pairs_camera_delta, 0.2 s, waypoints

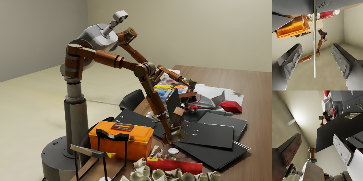R 229 135 1562, 33 -33 89, -28 86 42, 48. L 330 90 1988, -33 33 -88, 91 -13 -39, 42. Base. Camera 902, 0 -94 -34

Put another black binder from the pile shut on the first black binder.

R: position x=+0 y=+0 z=+0 | L: position x=-1 y=+1 z=-3 rotation rx=-0.1 ry=-0.1 rz=+0.0 grip=+1 | base forward=+0 left=+0 turn_left=+0.0
